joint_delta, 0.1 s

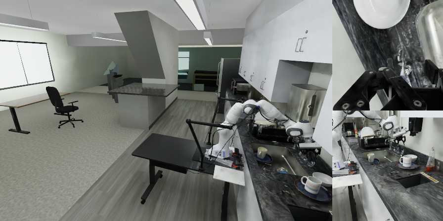R joints -23 22 14 -105 -1 148 -85, 718 -119 295, 37 1 -93, -89 30 -35, 54. Camera -16 -1718 1137, -34 88 -32, 93 36 0

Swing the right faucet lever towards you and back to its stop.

R498510504508517505496501
